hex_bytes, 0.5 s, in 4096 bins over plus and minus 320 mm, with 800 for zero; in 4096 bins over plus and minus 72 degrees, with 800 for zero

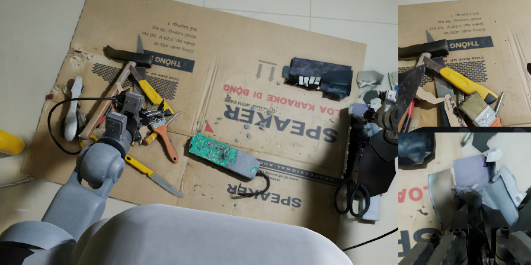R 531 1101 298, 8 96 26, 96 0 -28, 16. L -149 975 335, 24 60 77, 95 2 -31, 101. Camera 1176, 0 97 22, 100 0 0

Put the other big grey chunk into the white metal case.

7DB7F78588047F97F8B07800800800800800800000
